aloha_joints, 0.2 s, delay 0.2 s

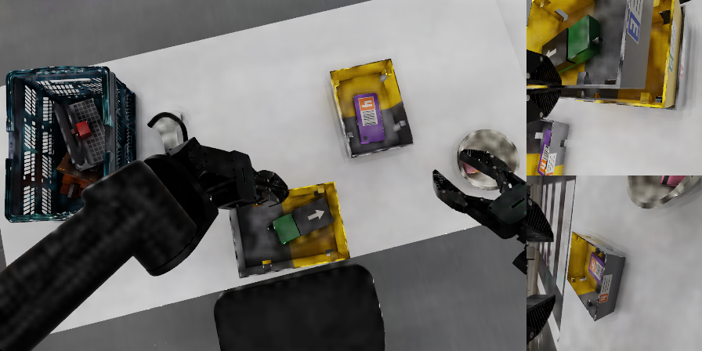R joints -5 -86 56 -112 114 13 14, 392 -340 169, 75 28 -60, -35 94 -1, 58. L joints -83 27 -108 -79 -126 -23 44, 426 -13 174, -21 -56 -80, 98 -8 -20, 3. Camera 384 24 853, 11 -2 -99, -25 -97 -1
[-1.446, 0.471, -1.887, -1.378, -2.194, -0.409, 0.766, 0.03, -0.084, -1.494, 0.982, -1.959, 1.990, 0.231, 0.243, 0.59]

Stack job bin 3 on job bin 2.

[-1.412, 0.442, -1.892, -1.311, -2.212, -0.371, 0.775, 0.00, -0.084, -1.494, 0.982, -1.959, 1.990, 0.231, 0.243, 0.60]
